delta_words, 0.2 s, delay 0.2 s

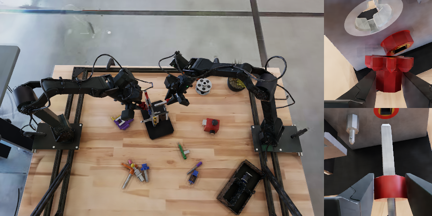R 26 941 455, -59 70 -39, -28 27 92, 26. L -101 947 434, 61 79 -4, -6 -1 -100, 20. Camera 1030, 0 91 41, 100 0 0

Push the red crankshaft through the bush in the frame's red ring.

R right 45 down 25 near 23 tipaway 7 ccw 14 tipright 6 close 26 L right 0 close 20
